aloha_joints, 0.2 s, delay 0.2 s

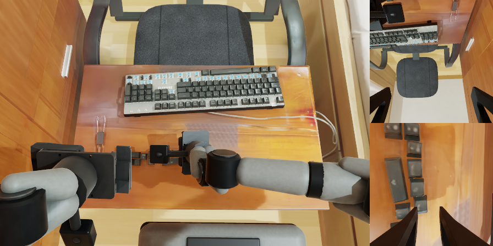R joints -40 15 -81 -101 7 60 -10, 371 107 36, 34 31 -89, 93 1 36, 24. L joints 46 78 109 -142 22 -68 -92, 277 247 350, 57 1 -82, 2 100 2, 89. Camera 148 95 852, 34 2 -94, 2 -100 -1
[0.801, 1.365, 1.906, -2.476, 0.378, -1.186, -1.601, 0.99, -0.693, 0.268, -1.406, -1.769, 0.114, 1.043, -0.175, 0.26]

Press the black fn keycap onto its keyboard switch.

[0.801, 1.365, 1.906, -2.476, 0.378, -1.186, -1.601, 0.99, -0.686, 0.260, -1.412, -1.759, 0.106, 1.036, -0.170, 0.26]
